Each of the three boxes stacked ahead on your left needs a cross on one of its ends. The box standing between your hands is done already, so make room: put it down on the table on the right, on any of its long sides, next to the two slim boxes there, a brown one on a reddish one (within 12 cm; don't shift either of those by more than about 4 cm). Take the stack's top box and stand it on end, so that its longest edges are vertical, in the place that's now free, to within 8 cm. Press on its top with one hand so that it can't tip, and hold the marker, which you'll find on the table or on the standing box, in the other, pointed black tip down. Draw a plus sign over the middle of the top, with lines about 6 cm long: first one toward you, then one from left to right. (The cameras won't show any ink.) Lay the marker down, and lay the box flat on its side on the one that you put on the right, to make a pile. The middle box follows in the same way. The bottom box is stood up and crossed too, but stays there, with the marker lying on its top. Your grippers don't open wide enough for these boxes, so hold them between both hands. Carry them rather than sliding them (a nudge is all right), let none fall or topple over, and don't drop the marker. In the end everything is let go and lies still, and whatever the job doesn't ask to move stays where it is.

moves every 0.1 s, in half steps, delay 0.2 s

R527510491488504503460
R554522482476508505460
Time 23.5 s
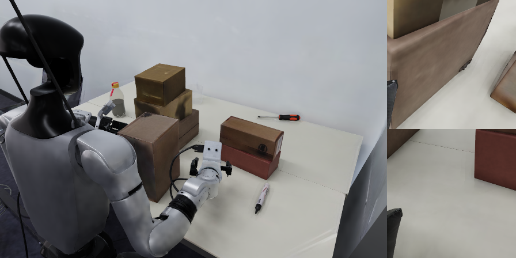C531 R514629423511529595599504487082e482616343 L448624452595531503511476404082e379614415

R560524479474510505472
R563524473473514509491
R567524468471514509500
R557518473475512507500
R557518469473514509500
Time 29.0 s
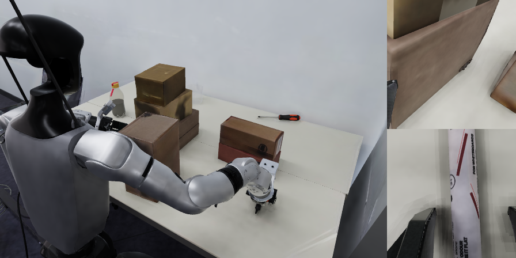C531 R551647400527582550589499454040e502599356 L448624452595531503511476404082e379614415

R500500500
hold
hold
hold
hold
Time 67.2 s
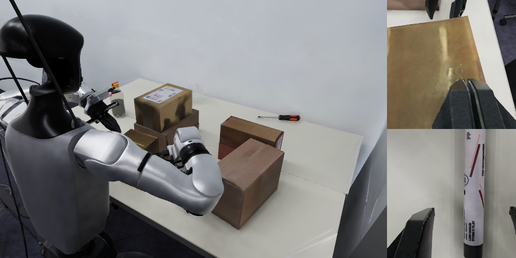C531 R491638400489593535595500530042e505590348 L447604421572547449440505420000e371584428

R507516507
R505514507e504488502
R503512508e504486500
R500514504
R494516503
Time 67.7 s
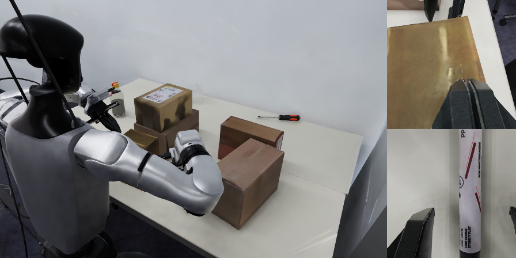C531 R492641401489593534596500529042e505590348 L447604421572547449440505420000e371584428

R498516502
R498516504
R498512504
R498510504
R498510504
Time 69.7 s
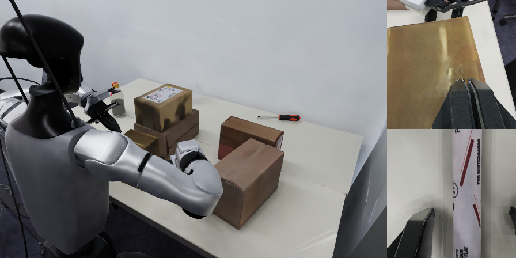C531 R493647402489593535596500529042e504591348 L447604421572547449440505420000e371584428

hold
R500498502502500500460
R498498502502500500460
R498498502502500500472
R498498500502500500486
R500498500502500500486
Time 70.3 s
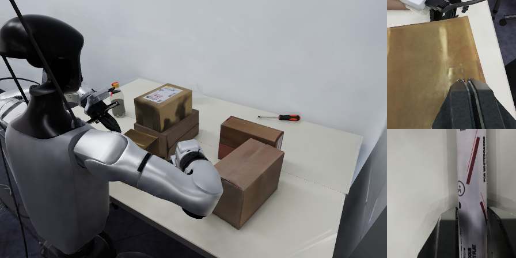C531 R492647402489593535596500529015e504591348 L447604421572547449440505420000e371584428

R500498500500500500486
R502484502 L498504502
R500470502 L498510502
R494450517512500503490 L496512502
R490438533523498507490 L496512502
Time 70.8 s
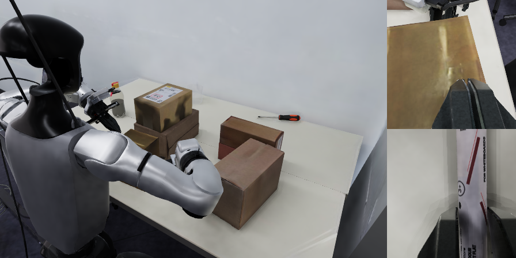C531 R492644402489593536596500529014e504590348 L447605422572547449441505420000e371585428

R487436542529498509490 L496510502
R483432548529496511490 L498508500
R481430548530496513490 L500508498
R482426550530494513490 L500510498
R481424548530494513490 L500512500
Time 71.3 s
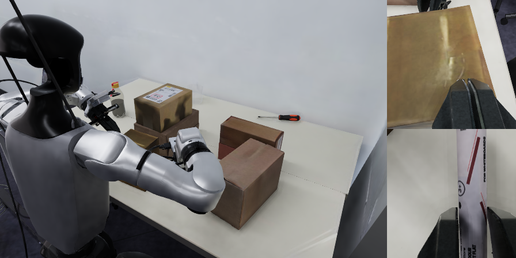C531 R490630411482583553595500531014e505587348 L447607422572547450441505420000e371586428

R481422546531492510490 L500510500
R481424541529492511490 L500510500
R480422539532490512490 L498510498
R476418537532488512490 L498510500
R480426533529490511490 L500510500
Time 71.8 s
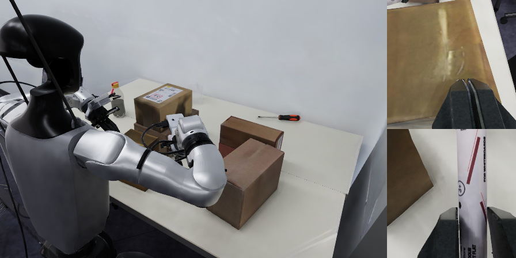C531 R485616419473570566593501536014e506585349 L447610422572547450441505420000e371587427

R477424529530488513490 L500506500
R473424527532488516490 L500504498
R476436523528490515490
R472436521530488517490
R466434520534486518490
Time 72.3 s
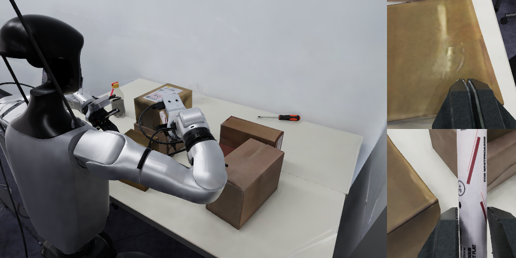C531 R480601425461551577589501545014e506586350 L447610422572547449441505420000e371588427

R456434521539484522490
R456442521541486521490
R452456520541486523490
R452466518539488524490
R469480512526492515490
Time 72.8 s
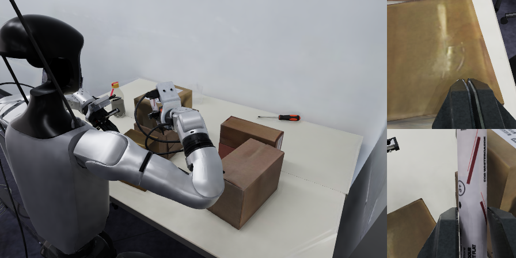C531 R471590429446523581584502555014e504592351 L447610422572547449441505420000e371588427

R471494509522492514490
R471502509522494514490
R467504510522494518490
R479502508515496510490
R483504506513496509490
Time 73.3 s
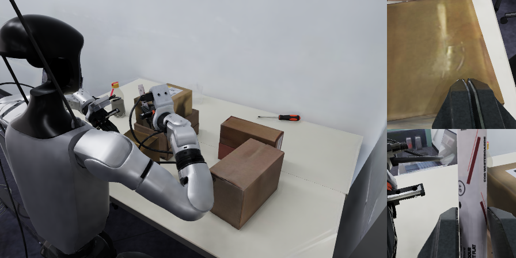C531 R463588432440500580580503560014e500602353 L447611422572547449441505420000e371588427

R487510506511496509490
R485510506511496511490
R485510506511496509490
R482510504511496509490
R482512504511496509490
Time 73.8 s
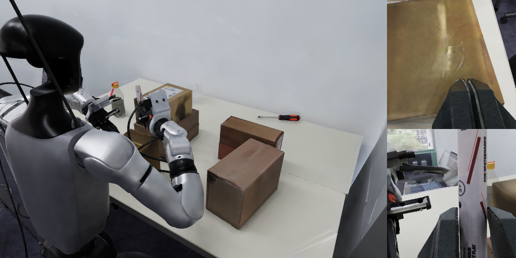C531 R460589434439487578579504562014e495608354 L447611422572547449440505420000e371588427

R486508502507498507490
R490504499
R492502497
R492500497
R492498497
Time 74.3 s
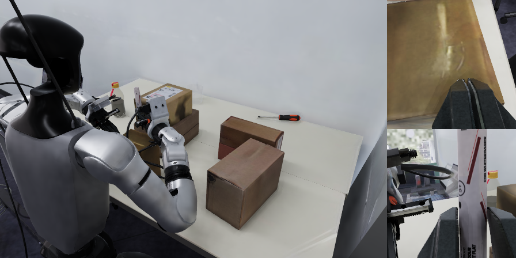C531 R459591434440483578578504562015e492611354 L447611422572547449440505420000e371587427

R492498497
R494498499
R496500498
hold
hold
hold
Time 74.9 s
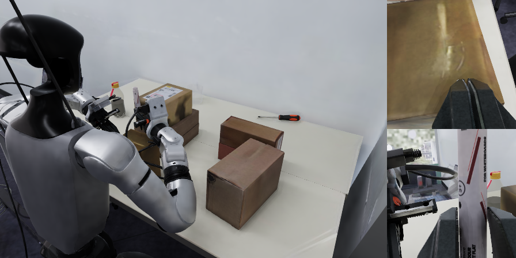C531 R458591434439482577578504563015e492611354 L447611422572547449440505420000e371588427

hold
L500504500
L500510500
L500510500
L500508500
L498508502
L498508502
L498506502
L498508502
L498508502
L498508502
R500506502 L498506502
R500512502 L498506502
R502518504 L498506502
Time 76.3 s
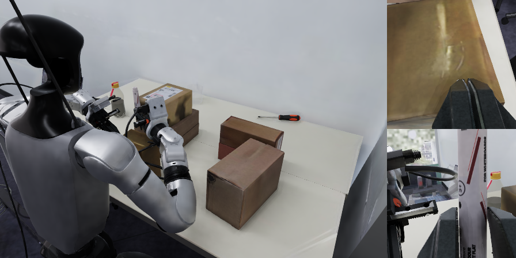C531 R458591434439482577578504563015e492611354 L447611422573546449440507420000e371588427

R502514502 L498506502
R502512502 L498508502
R502510500 L498506502
R502514502 L498508502
R502514500 L498506502
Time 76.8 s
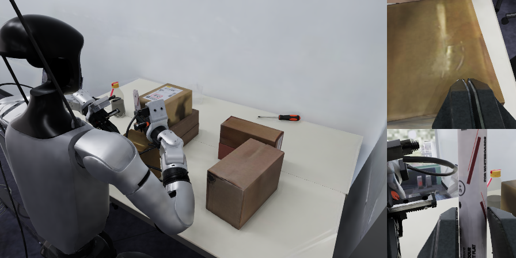C531 R458593434439482577578504563015e491612353 L447611422573546449440507420000e371588427

R500514500 L498508502
R500514500 L498506502
R500514502 L498506502
R500514502 L498508502
R502516502 L498506500
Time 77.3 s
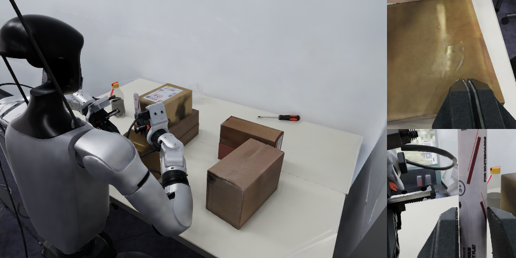C531 R458595434439481577578504563015e490613353 L447611422573546449440507420000e371588427

R502518500 L498506500
R500500500500500500490 L498506500
L498506500
L498506500
L498506500
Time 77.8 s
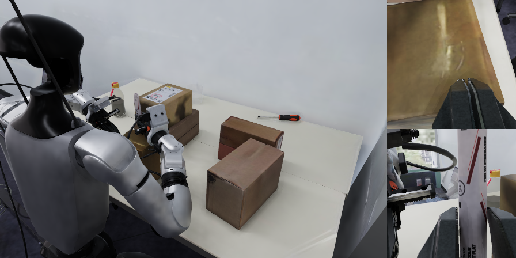C531 R458595434439480577578503563015e489613353 L447611422573546450441507420000e371588427

L498506500
L498506500
R499504492 L498506500
R494506485494500499490 L498506500
R485506472 L498506500
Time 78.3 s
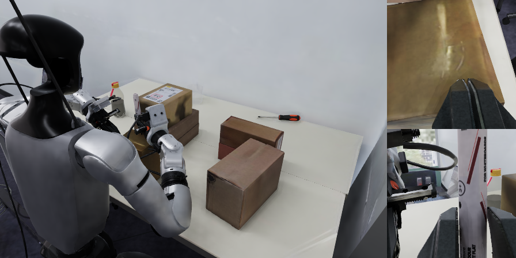C531 R458595434439480577578503563015e489613352 L447611422573546450441507420000e371588427

R478506462 L498506500
R471504455 L498506500
R468504453 L498506500
R469504457 L498506500
R471504461 L498506500
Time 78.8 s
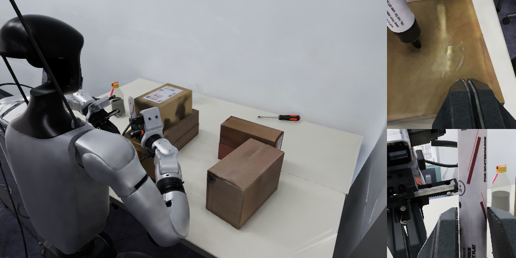C531 R454595426440481578578504562015e488613346 L447611422573546450441507420000e371588427

R479506472 L498506500
R486506482 L498506500
R491504491 L498506500
R493504495 L498506500
R496494496 L498506500
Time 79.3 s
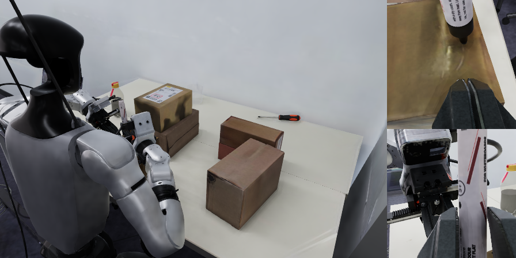C531 R451595421439482577578504563015e487612341 L447611422573546450440507420000e371588427

R498484498 L498506500
R495480509 L498506500
R490480521 L498506500
R487490540 L498506500
R484500552 L498506500
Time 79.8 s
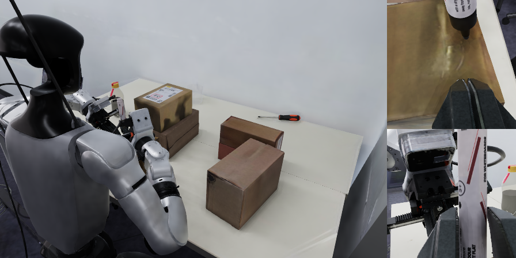C531 R450591423439482577578502563015e488612345 L447611422573546450440507420000e371588427

R490514550 L498506500
R494524539 L498506500
R498530520 L498506500
R499528510 L498506500
R498520502 L498506500
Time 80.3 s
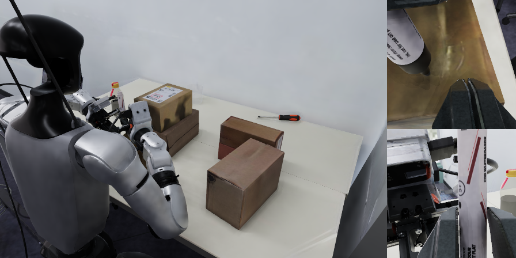C531 R448594431439483577578504562015e488614353 L447611422573546450440507420000e371588427

R498514500 L498506500
R498508498 L498506500
R498506500 L498506500
R505506495 L498506500
R513506490 L498506500
